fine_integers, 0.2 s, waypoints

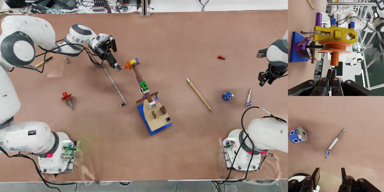R 284 -636 201, -31 -10 -95, 24 -97 3, 42. L 386 160 203, -75 -66 -2, 1 -4 100, 1. Camera -85 18 1042, 34 0 -94, -1 -100 -1
28383,-63624,20110,30158,3570,-4965,4192,38594,15972,20279,15013,-6421,-6823,54

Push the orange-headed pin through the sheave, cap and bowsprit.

28672,-64421,15918,30805,254,-4985,4141,38566,15979,20283,15010,-6418,-6831,0
